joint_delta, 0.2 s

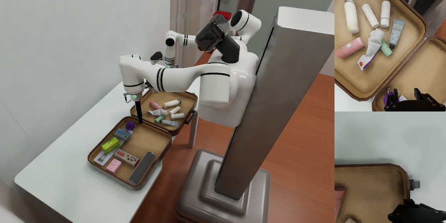R joints 37 100 -100 -68 39 93 24, 359 -265 51, 1 0 -100, -7 -100 0, 6. L joints -76 -91 148 62 -87 -75 86, 356 110 112, -2 2 -100, -64 77 3, 41. Camera -72 711 894, 29 -64 -71, -91 -42 0

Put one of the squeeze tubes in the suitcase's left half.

R500500500500500500500494 L469465493495493491527502
